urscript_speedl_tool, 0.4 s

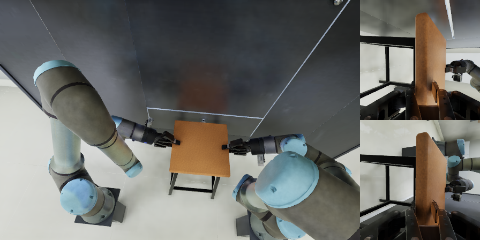R 237 819 370, -90 43 9, -43 -90 3, 34. L 2 818 391, 90 43 -8, 43 -90 -4, 35. Camera 1160, 2 84 54, 100 -3 0

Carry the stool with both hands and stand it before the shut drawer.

speedl(in_tool([-0.003, -0.002, 0.000, 0.01, -0.01, 0.00]), a=5) # right
rq_move(79) # right
speedl(in_tool([0.001, -0.002, 0.001, -0.01, 0.00, 0.00]), a=5) # left
rq_move(80) # left
